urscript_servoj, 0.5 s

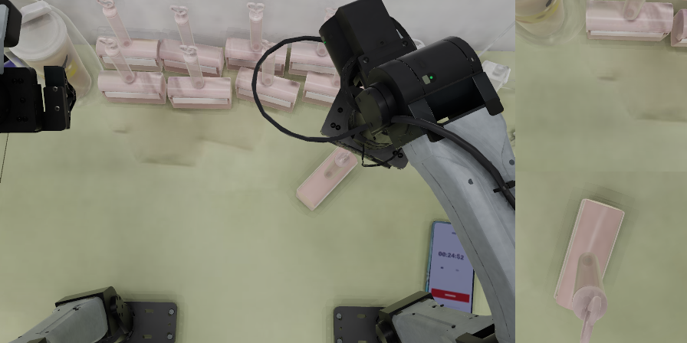R joints 26 85 92 -88 8 49, 252 -134 245, 20 -5 -98, -41 -91 -3, 35. L joints 14 77 98 -84 7 11, 274 277 305, 47 0 -88, 2 -100 1, 98. Camera 46 -4 812, 26 1 -96, 2 -100 0
servoj([0.4473, 1.4812, 1.6097, -1.5436, 0.1376, 0.8609]) # right
rq_move(164) # right
servoj([0.2406, 1.3414, 1.7083, -1.4633, 0.1195, 0.1907]) # left
rq_move(0) # left

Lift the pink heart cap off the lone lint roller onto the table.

servoj([0.5677, 1.5950, 1.6586, -1.6072, 0.1300, 1.3065]) # right
rq_move(167) # right
